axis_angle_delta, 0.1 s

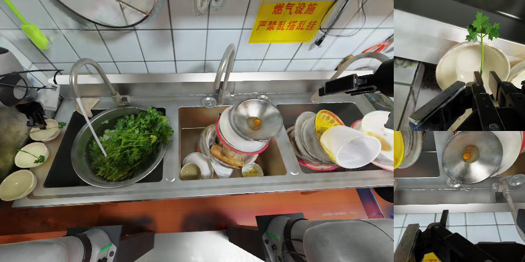R 353 -404 634, 51 2 -86, -1 100 1, 88. L 482 646 320, -14 27 -95, -95 -31 6, 17. Camera 74 -3 937, 50 -6 -87, -6 -100 3

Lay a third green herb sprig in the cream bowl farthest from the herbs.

left position: -0.1 0.0 0.2; rotation: 0.42 -0.04 0.91 0.5; gripper: 1.7
